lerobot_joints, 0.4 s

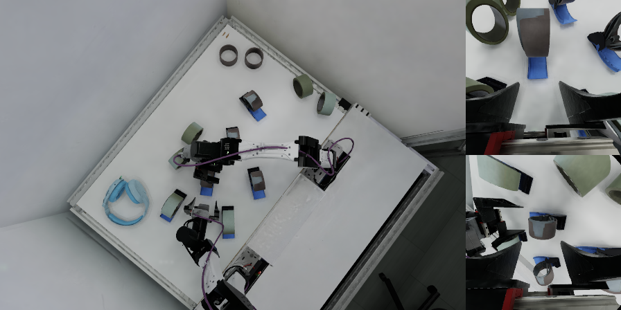R joints 34 123 109 -48 -22 13, 360 39 137, 13 55 -82, 50 -75 -43, 91. L joints -7 92 24 31 47 29, 304 158 47, 45 -79 -41, -87 -50 1, 90. Camera 292 -6 1184, 4 -6 -100, -78 -62 1
{"right_j1.pos": 34.1, "right_j2.pos": 123.0, "right_j3.pos": 109.5, "right_j4.pos": -48.4, "right_j5.pos": -21.9, "right_j6.pos": 13.1, "right_grip.pos": 99, "left_j1.pos": -6.5, "left_j2.pos": 91.8, "left_j3.pos": 24.0, "left_j4.pos": 30.6, "left_j5.pos": 47.4, "left_j6.pos": 29.2, "left_grip.pos": 98}

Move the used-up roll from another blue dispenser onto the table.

{"right_j1.pos": 34.4, "right_j2.pos": 123.9, "right_j3.pos": 108.8, "right_j4.pos": -50.8, "right_j5.pos": -21.1, "right_j6.pos": 14.5, "right_grip.pos": 100, "left_j1.pos": -6.5, "left_j2.pos": 91.8, "left_j3.pos": 24.0, "left_j4.pos": 30.6, "left_j5.pos": 47.4, "left_j6.pos": 29.2, "left_grip.pos": 99}
